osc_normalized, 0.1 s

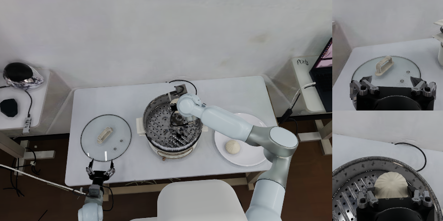R 641 -63 231, 50 10 -86, 21 -98 0, 68. L 433 328 113, 92 -4 -40, -9 -99 -12, 90. Camera 0 18 1390, 47 -2 -88, -8 -100 -2

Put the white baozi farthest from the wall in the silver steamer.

[-0.001, 0.011, -0.028, -0.010, 0.003, 0.004, -0.29, 0.000, 0.000, 0.000, 0.000, 0.000, 0.000, -1.00]
